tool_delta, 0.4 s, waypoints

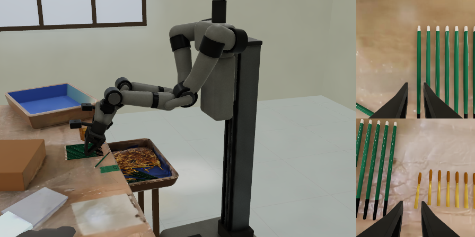R -359 685 1687, -53 83 -18, -33 0 94, 22. L -353 690 1510, -44 89 -13, -28 0 96, 19. Base. Camera 716, 0 34 94, 100 0 0

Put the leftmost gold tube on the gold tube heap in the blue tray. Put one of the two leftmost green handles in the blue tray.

R501502515499500501499 L497498508500500500499 B500500500
